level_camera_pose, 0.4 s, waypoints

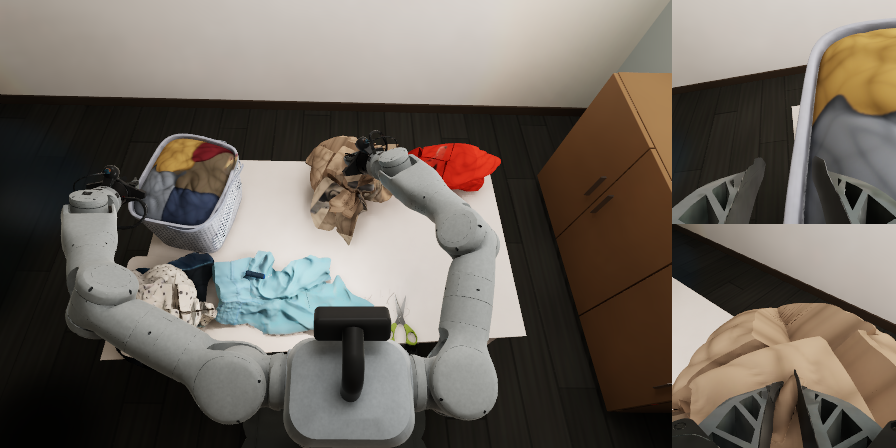R 56 1014 836, -50 58 64, 79 0 62, 12. L -585 983 713, -8 58 81, 98 17 -3, 33. Camera 1251, 2 87 50, 100 -2 0
R514753459450558564579500562012 L354746428492558581598517497033

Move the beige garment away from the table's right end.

R513763460448556564578500563049
